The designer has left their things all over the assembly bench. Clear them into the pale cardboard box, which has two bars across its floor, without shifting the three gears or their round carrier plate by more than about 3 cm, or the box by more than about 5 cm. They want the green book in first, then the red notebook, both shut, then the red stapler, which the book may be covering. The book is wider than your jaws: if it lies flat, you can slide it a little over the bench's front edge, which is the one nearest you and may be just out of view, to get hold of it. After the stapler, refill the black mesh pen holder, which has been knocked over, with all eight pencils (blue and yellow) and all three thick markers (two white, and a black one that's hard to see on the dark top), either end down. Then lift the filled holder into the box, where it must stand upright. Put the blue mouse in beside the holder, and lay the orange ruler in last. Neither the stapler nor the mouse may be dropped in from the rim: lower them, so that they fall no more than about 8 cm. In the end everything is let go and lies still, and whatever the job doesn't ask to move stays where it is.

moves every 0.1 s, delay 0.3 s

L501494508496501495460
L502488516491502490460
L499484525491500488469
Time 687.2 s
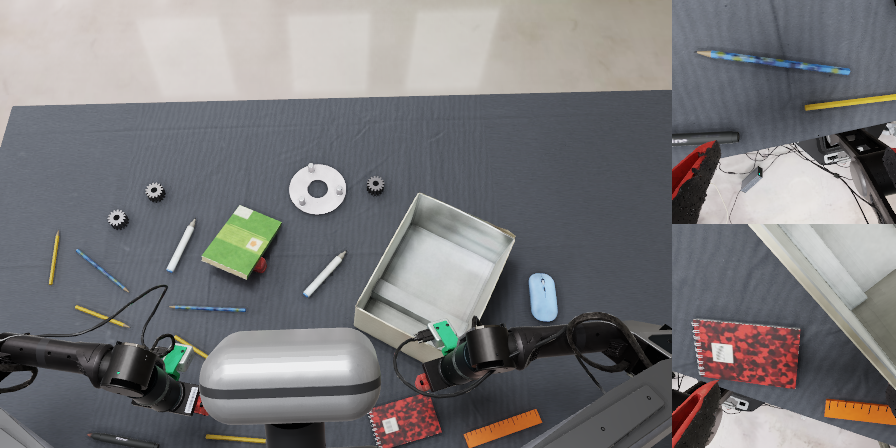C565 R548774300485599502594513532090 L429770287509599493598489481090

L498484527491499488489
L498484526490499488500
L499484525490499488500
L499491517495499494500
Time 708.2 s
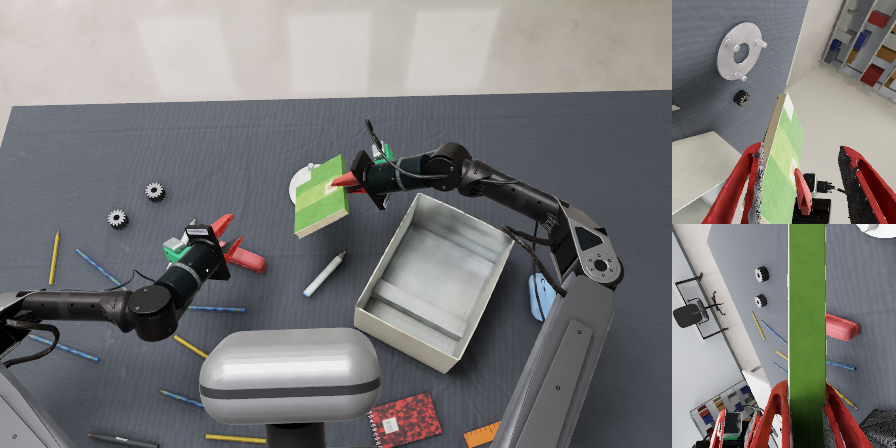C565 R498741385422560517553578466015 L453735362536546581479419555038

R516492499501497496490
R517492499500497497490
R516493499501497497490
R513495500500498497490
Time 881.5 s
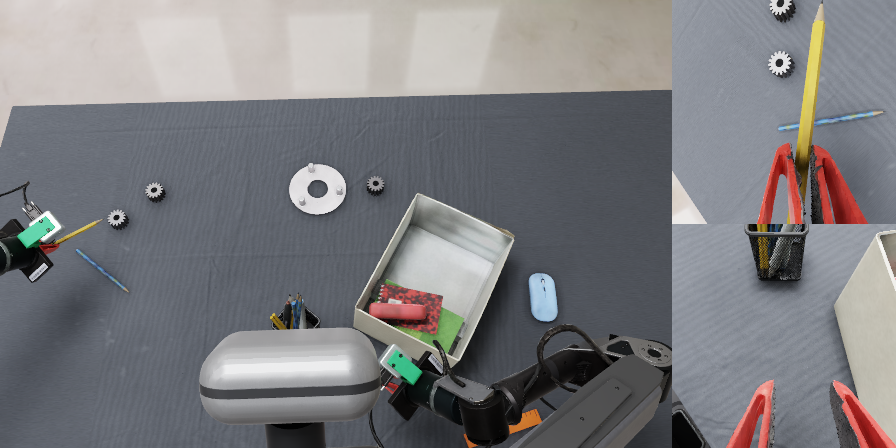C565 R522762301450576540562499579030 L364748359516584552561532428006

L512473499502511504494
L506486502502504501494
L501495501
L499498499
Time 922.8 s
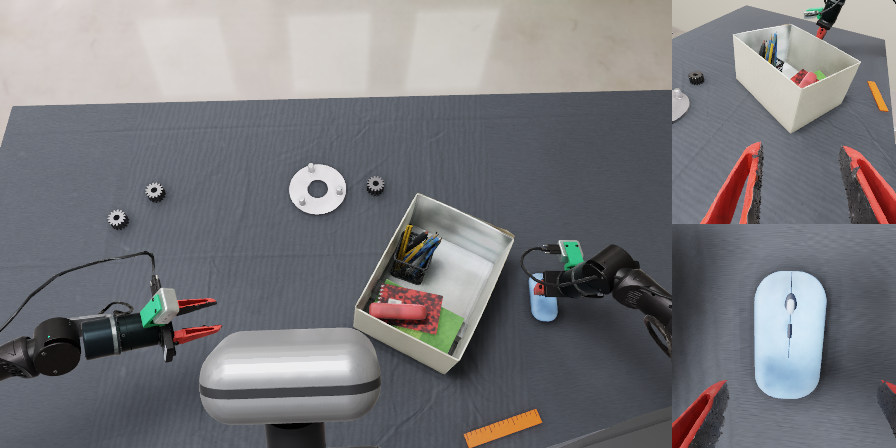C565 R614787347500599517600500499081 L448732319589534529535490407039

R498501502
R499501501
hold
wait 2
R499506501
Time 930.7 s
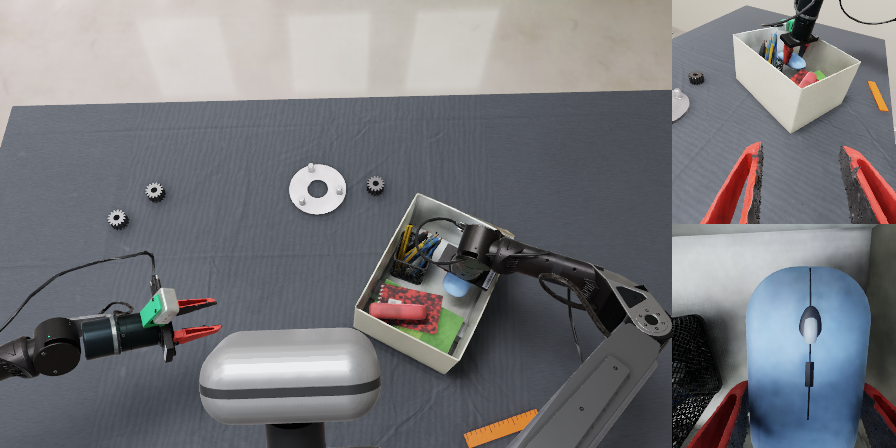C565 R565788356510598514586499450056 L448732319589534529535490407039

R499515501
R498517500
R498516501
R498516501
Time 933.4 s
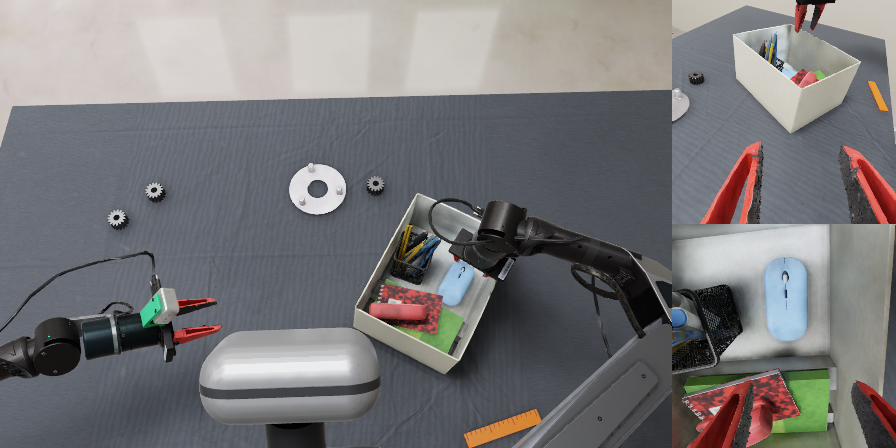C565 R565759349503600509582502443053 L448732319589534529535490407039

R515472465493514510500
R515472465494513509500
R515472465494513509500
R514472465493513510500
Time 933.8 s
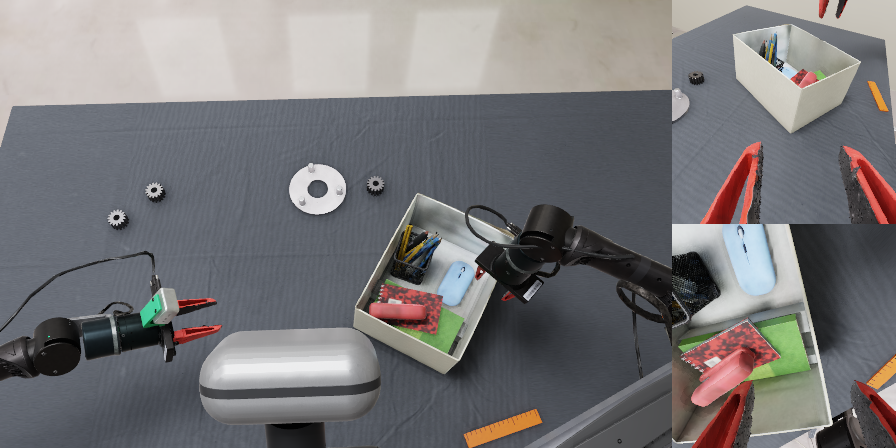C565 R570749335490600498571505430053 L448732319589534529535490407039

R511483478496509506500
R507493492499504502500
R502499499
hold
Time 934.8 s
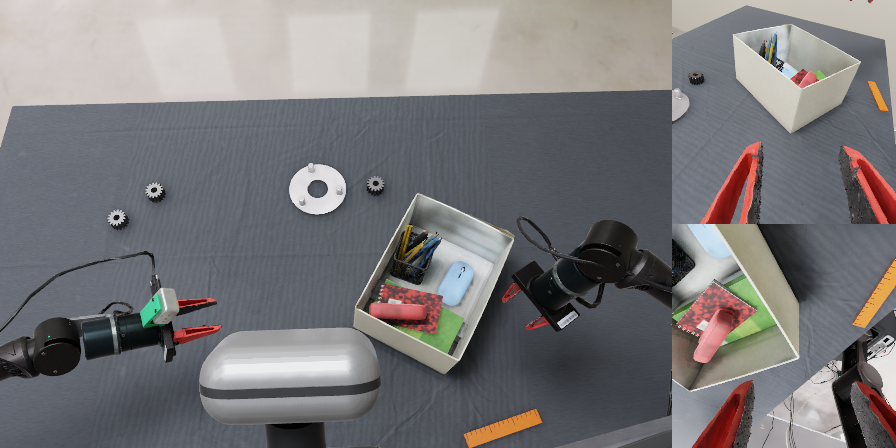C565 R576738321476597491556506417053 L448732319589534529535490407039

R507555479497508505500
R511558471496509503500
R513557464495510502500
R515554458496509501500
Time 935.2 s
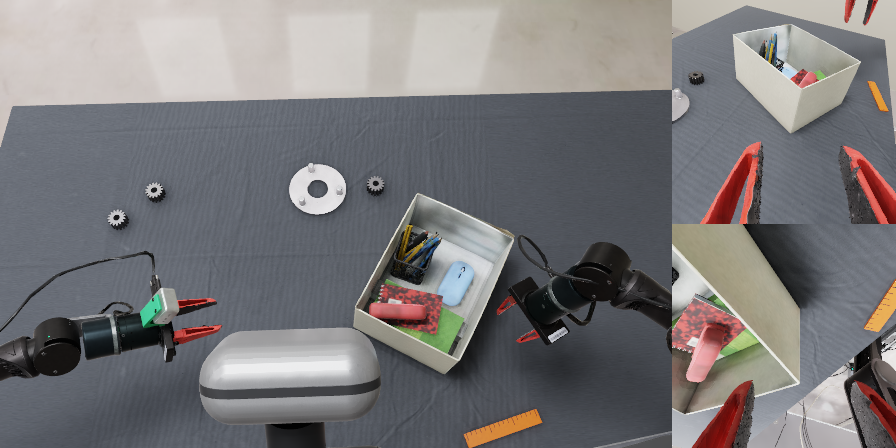C565 R576754318469595491548507413053 L448732319589534529535490407039

R518549453496508500500
R519542450496506499500
R519534451497505498500
R517525454497504498500
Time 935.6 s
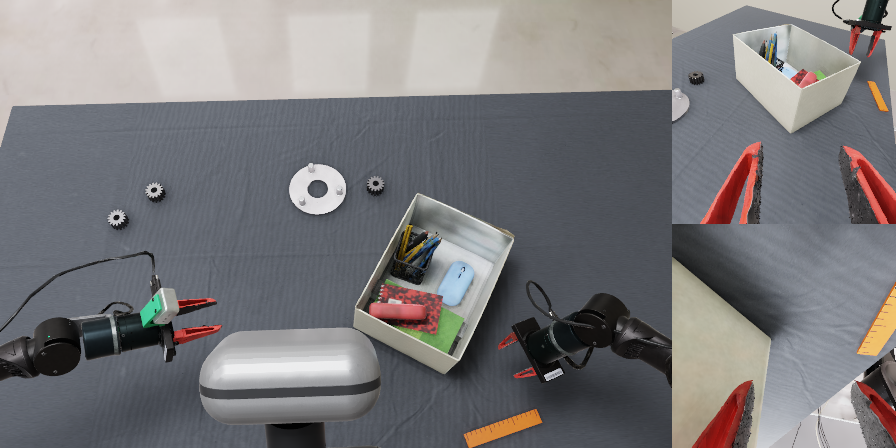C565 R581775306465593491537505407053 L448732319589534529535490407039

R515517460497502498500
R511511469
R507506481
R504503491
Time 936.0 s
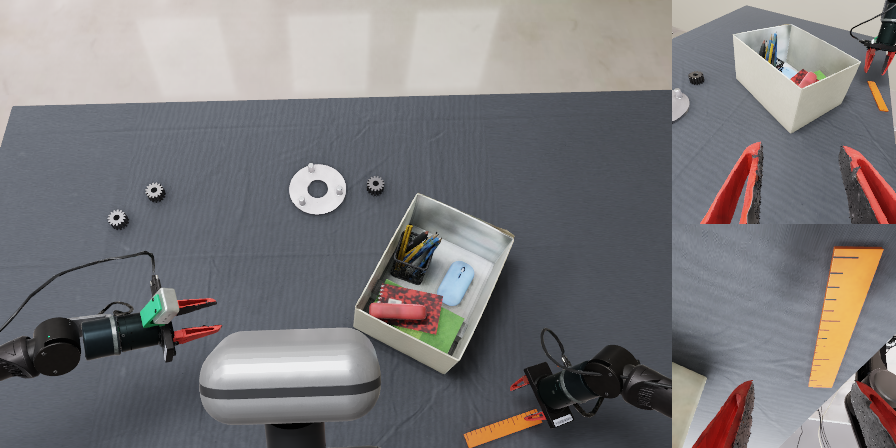C565 R587788289466594490532501405053 L448732319589534529535490407039

R501501498
hold
hold
hold
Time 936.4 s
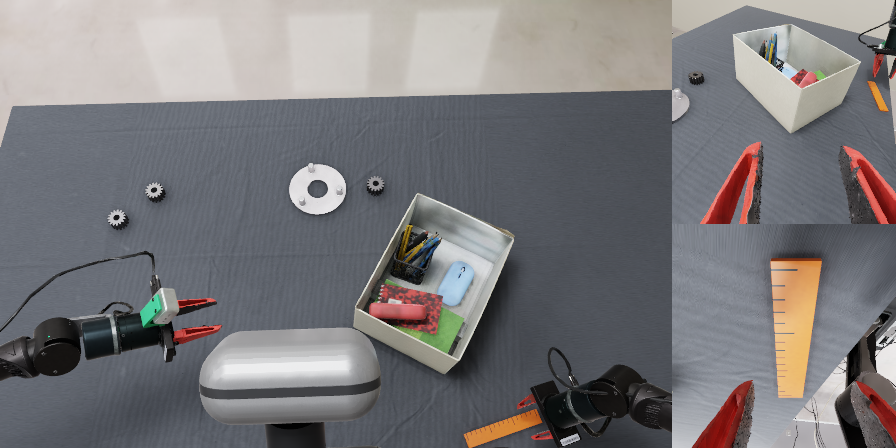C565 R590790283467594489531500405053 L448732319589534529535490407039

R497505499
R494510499
R490512498
R487513498500500500500
R487513498
R487513498
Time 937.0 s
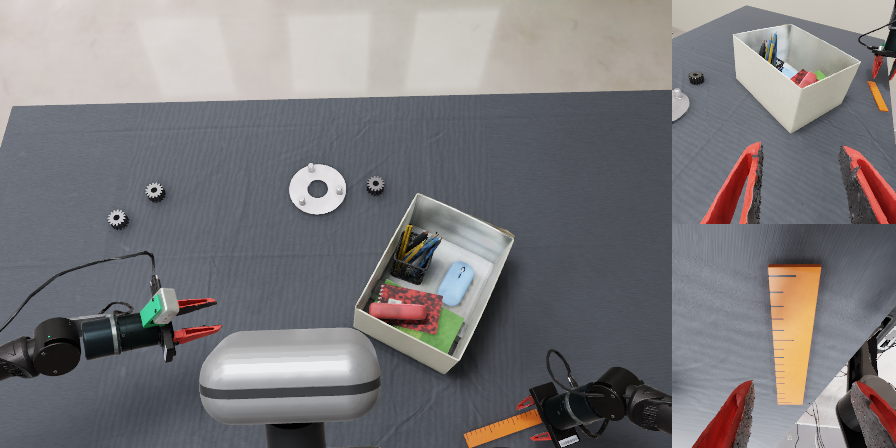C565 R589793282468594490531500405053 L448732319589534529535490407039

R488513498
R488513499
R491509499
R492509499
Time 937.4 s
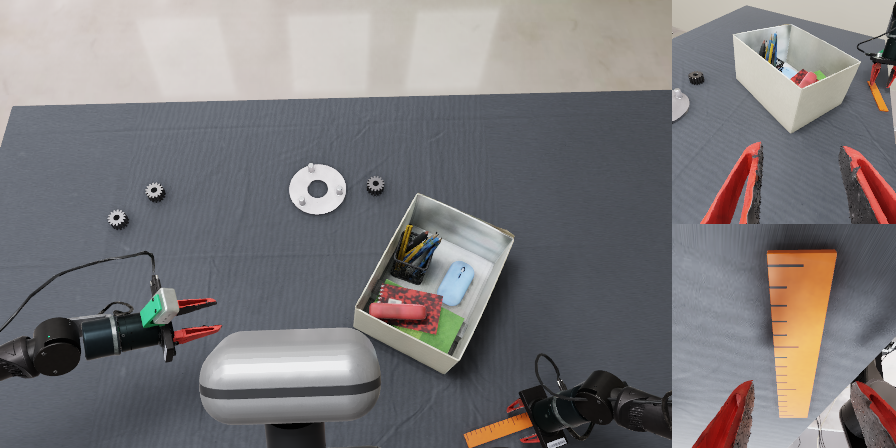C565 R586797282469595490531500405053 L448732319589534529535490407039

R493512498
R492513498
R494510499
R496507500
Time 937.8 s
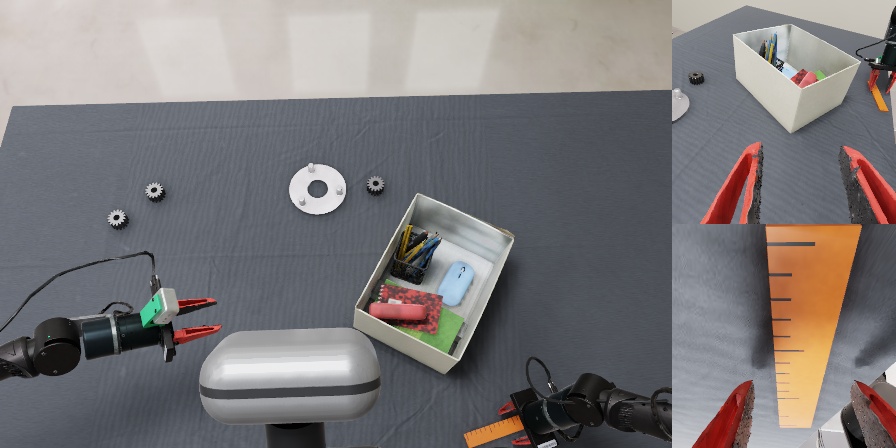C565 R583801281468594490531500405053 L448732319589534529535490407039

R497505500500500501460
R497505500500500501460
R498505501500499500461
R499502501500499500474
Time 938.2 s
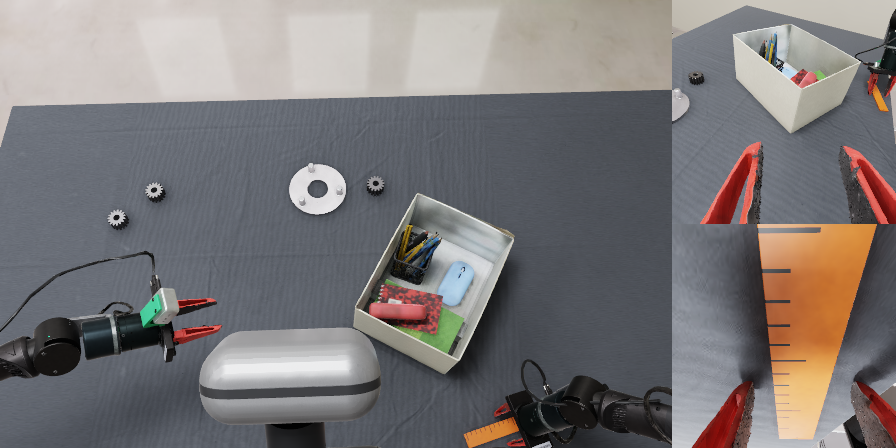C565 R581803280468594490530500405047 L448732319589534529535490407039

R499502501500499500474
R499502501500499500474
R499477501
R499453501
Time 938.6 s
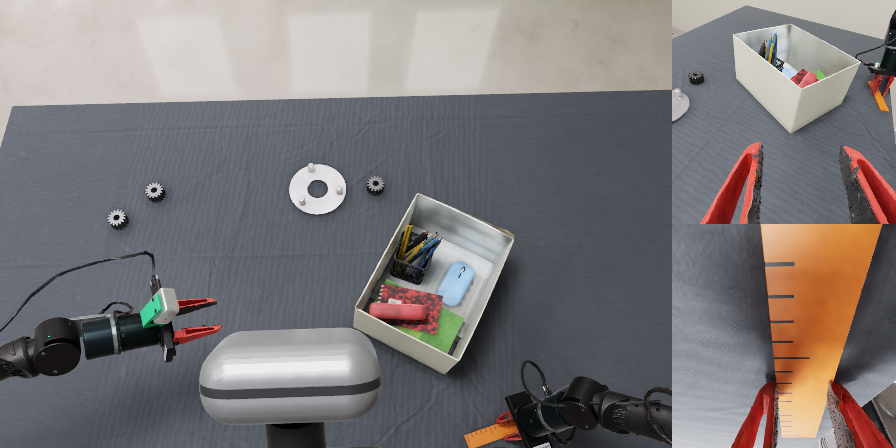C565 R581803280467594490530500405027 L448732319589534529535490407039

R501441502502495498490
R505444502504490496490
R494454522505488497490
R486462541504488497490
R478467553505486497490
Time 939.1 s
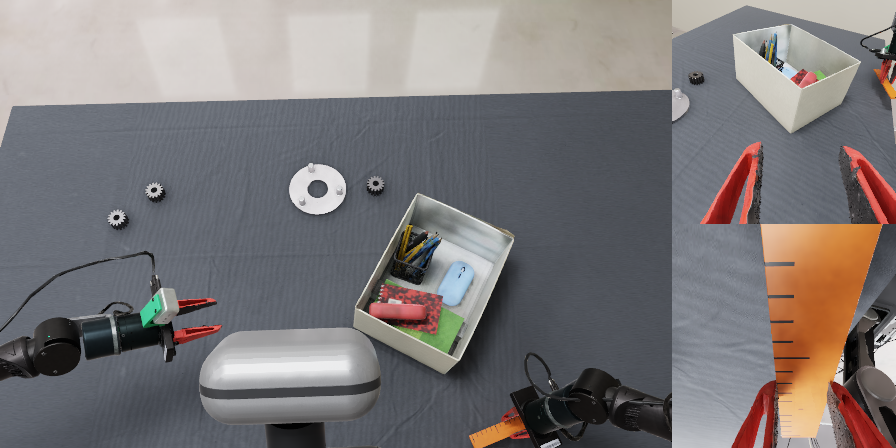C565 R580787280469594488537500407027 L448732319589534529535490407039

R473467554505484498490
R474467553505484498490
R475467554504485497490
R476467553504485497490
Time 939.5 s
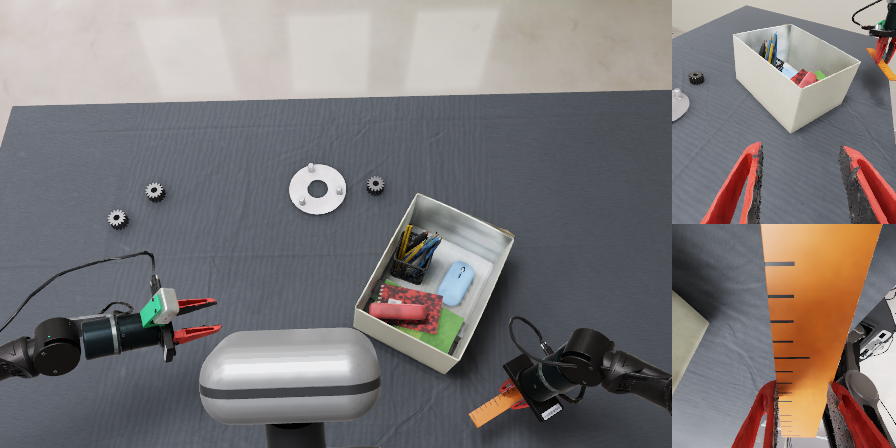C565 R576772293477596487551501414027 L448732319589534529535490407039

R475467553504484497490
R476467552504484497490
R475467551504485497490
R475467551503485496490
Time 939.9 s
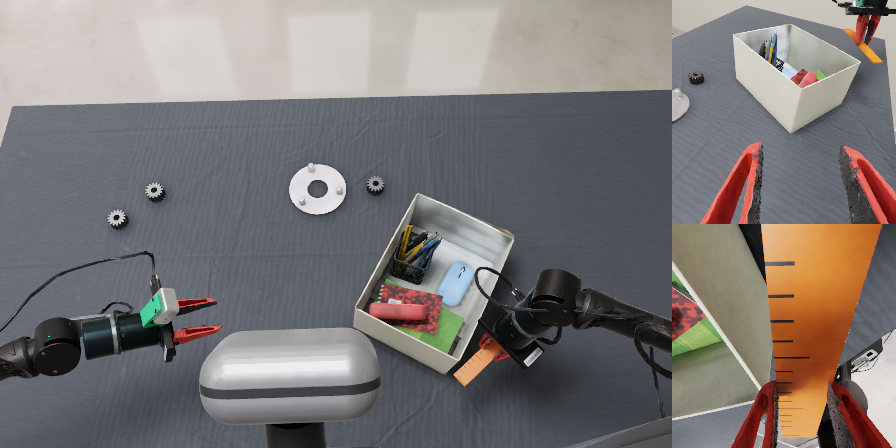C565 R567760312483598488567503426027 L448732319589534529535490407039

R476467551503485496490
R483479532502491498490
R491491511501497499490
R499499500
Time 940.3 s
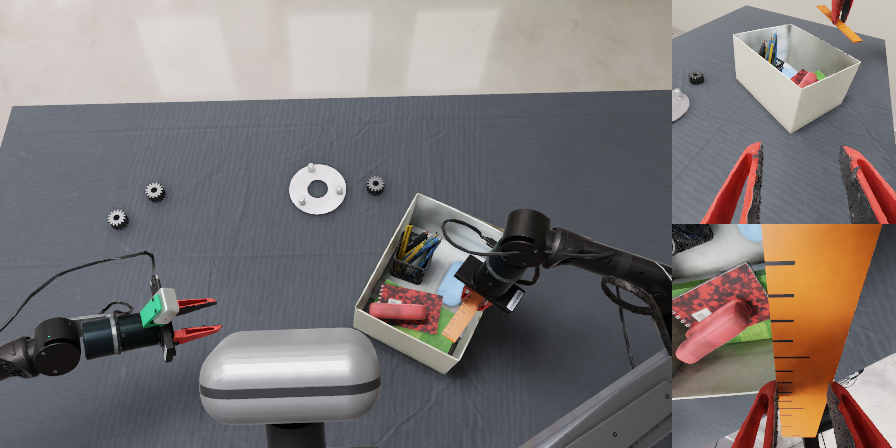C565 R558747331490599489581502441027 L448732319589534529535490407039

R500499499
hold
R500506499
R499512499
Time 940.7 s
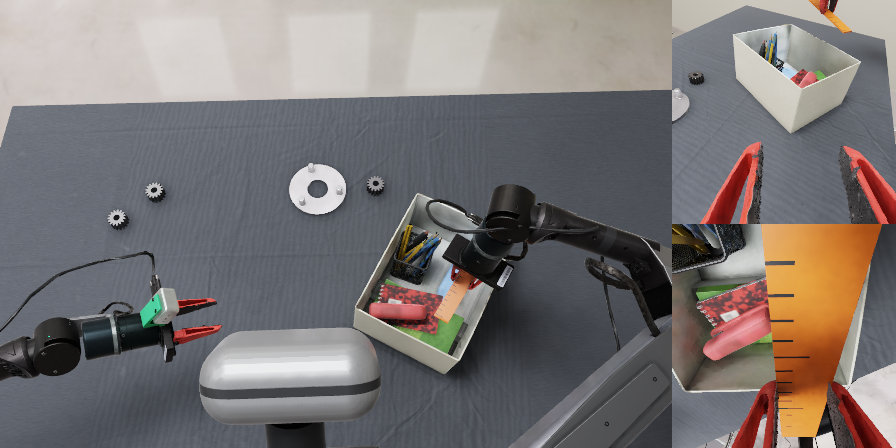C565 R555744337491599491584502445027 L448732319589534529535490407039

R499516499
R498516499
R498516499
R498516498
R499512498
R499512498
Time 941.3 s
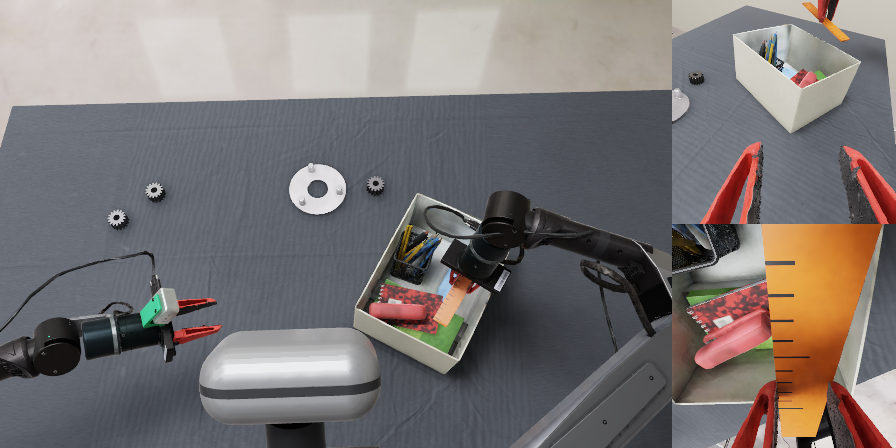C565 R555749337492599490584501445027 L448732319589534529535490407039

R499514499
R499516499
R499516499
R499516499
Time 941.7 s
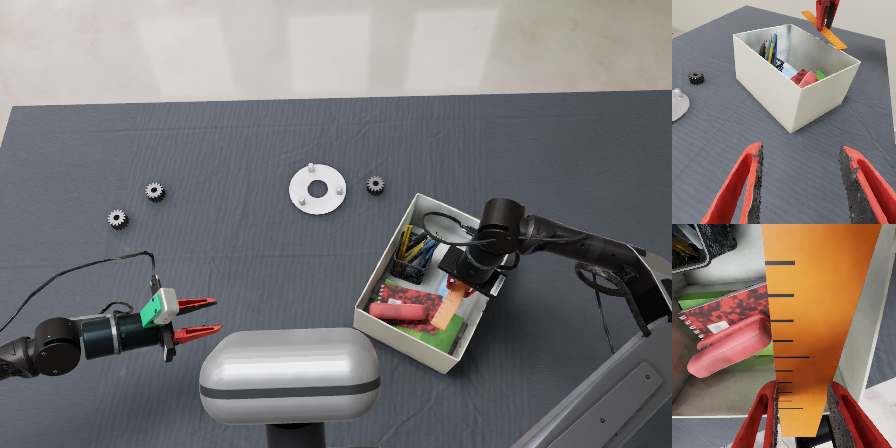C565 R555754336492599490584501446027 L448732319589534529535490407039

R498516498
R499512499
R498512499
R498514499
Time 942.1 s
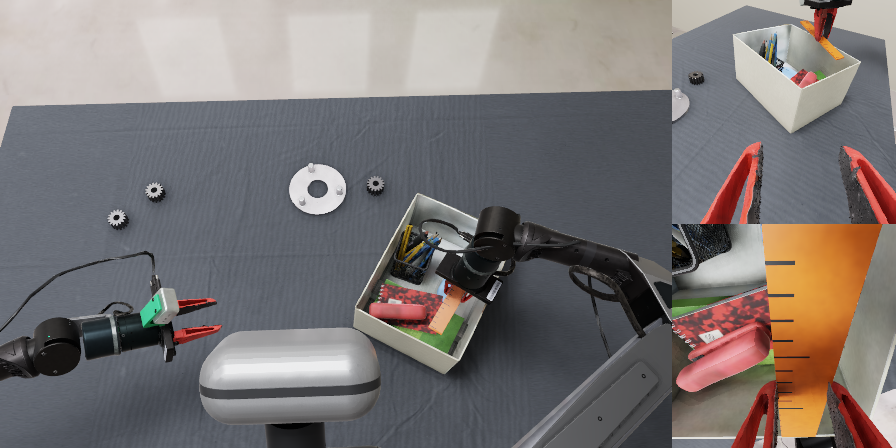C565 R555760336492599490584501445027 L448732319589534529535490407039

R499516498
R498516499
R498516499
R498516499
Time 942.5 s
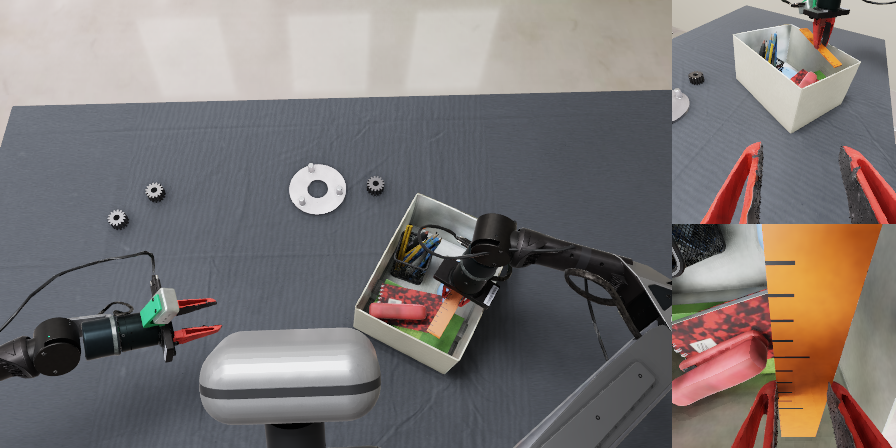C565 R555765335492599490584501445027 L448732319589534529535490407039

R498513500
R498513500
R498514501
R498516500
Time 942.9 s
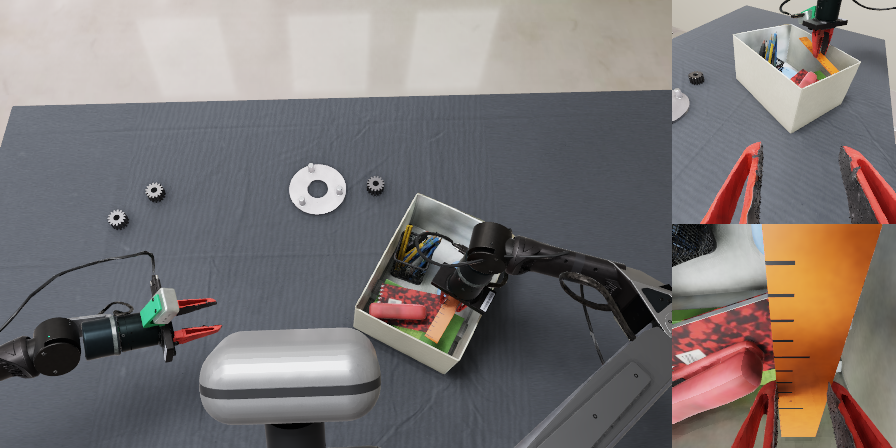C565 R554771334492599490584501445027 L448732319589534529535490407039

R498516500
R497516499
R498516499
R498512500
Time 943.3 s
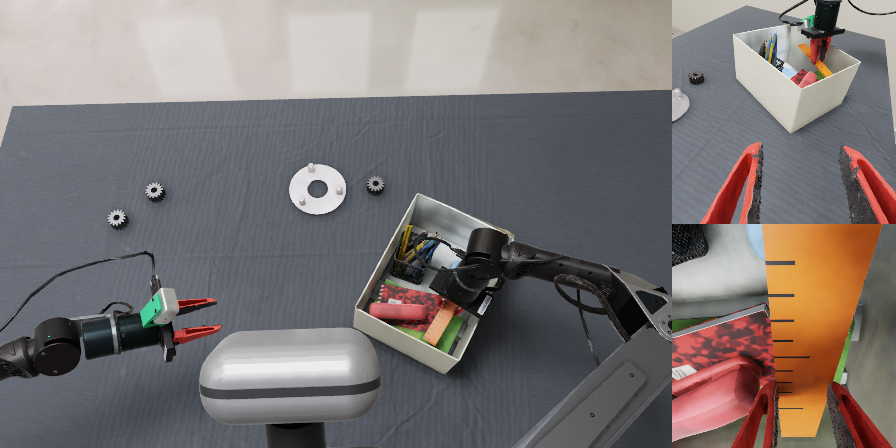C565 R554777334492599490583501445027 L448732319589534529535490407039

R498508500
R498506501
R498504501500500501514
R499502501500500501514
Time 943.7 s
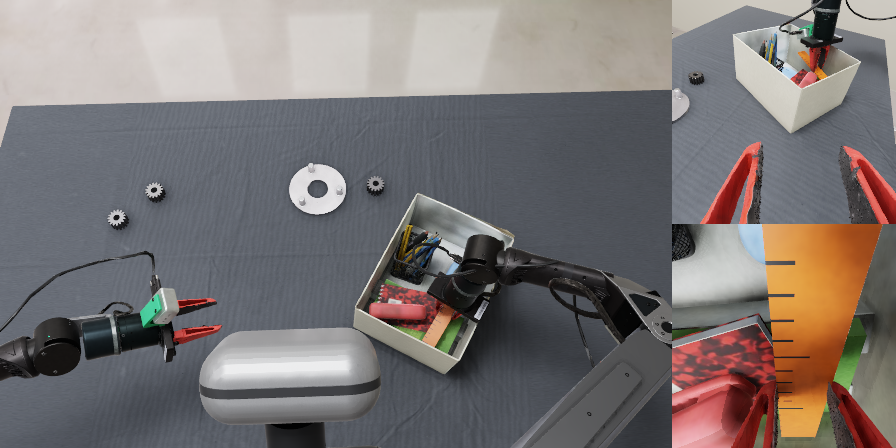C565 R554782334492599490583501445027 L448732319589534529535490407039

R499501501500500500512
hold
R499476501
R499451501
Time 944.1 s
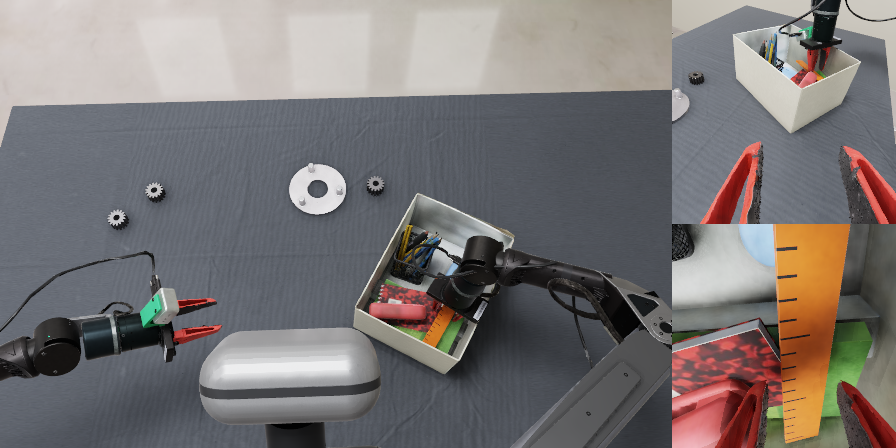C565 R554783334492599490584501445039 L448732319589534529535490407039

R500436503
R502436503
R509444498502500500540
R515450495502500500540
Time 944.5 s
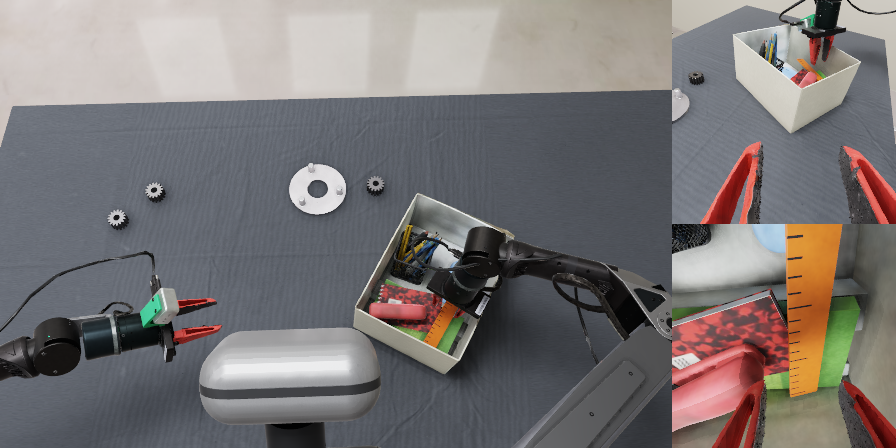C565 R553771334491599489584501445040 L448732319589534529535490407039

R520454491501501500537
R519454491501501500518
R512472495501501500507
R506490499
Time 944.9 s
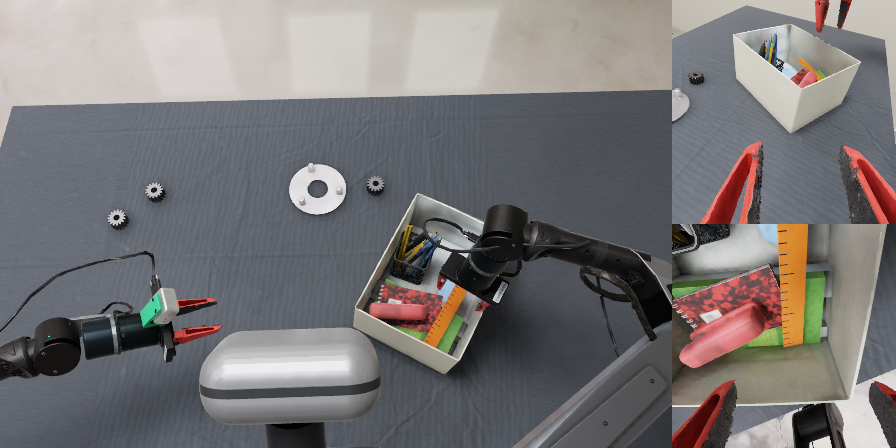C565 R556750332491599489584502446077 L448732319589534529535490407039

R502500499
hold
hold
hold
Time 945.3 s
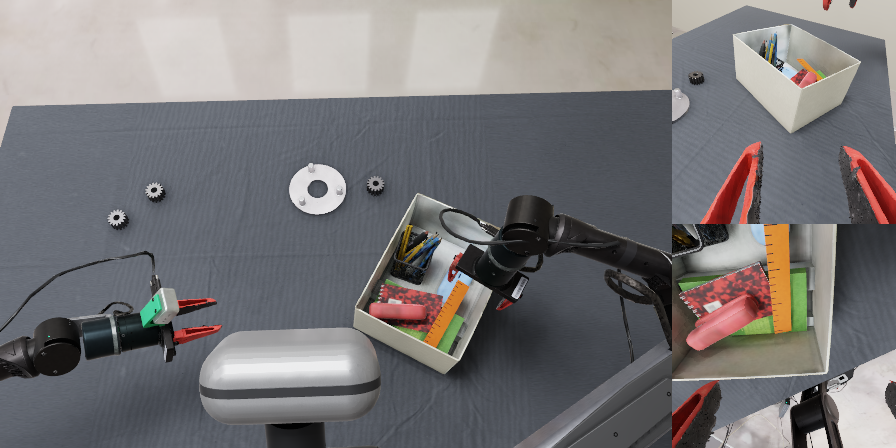C565 R559741331491599491583503445089 L448732319589534529535490407039

hold
hold
hold
hold
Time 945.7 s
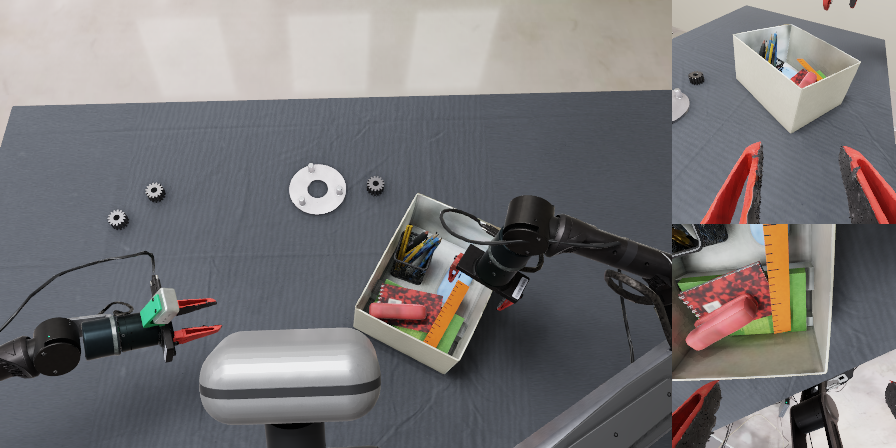C565 R560741331491599491583502445089 L448732319589534529535490407039

hold
hold
hold
hold
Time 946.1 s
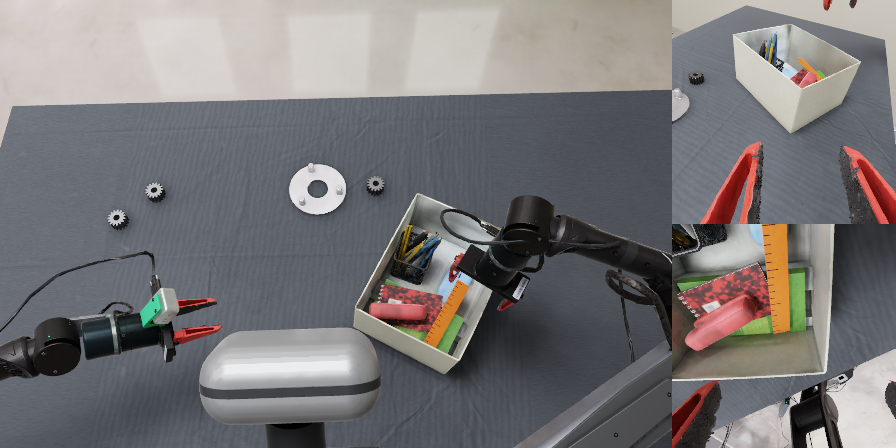C565 R560741331491599491583502445089 L448732319589534529535490407039

hold
hold
hold
hold
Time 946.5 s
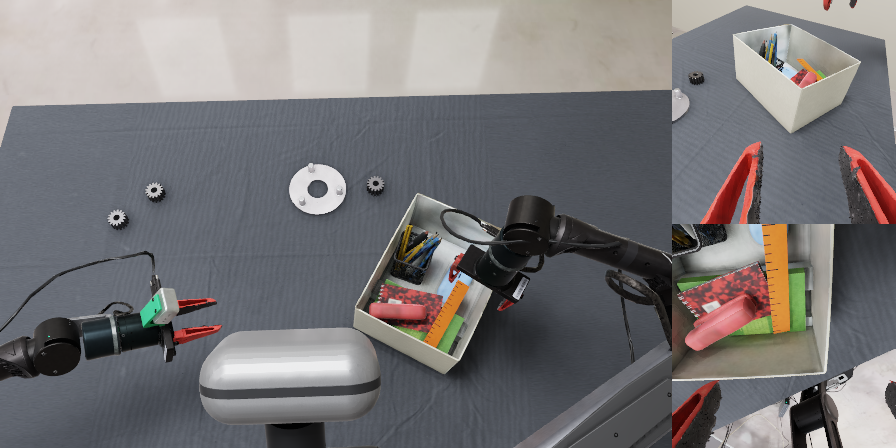C565 R560741331491599491583502445089 L448732319589534529535490407039

done
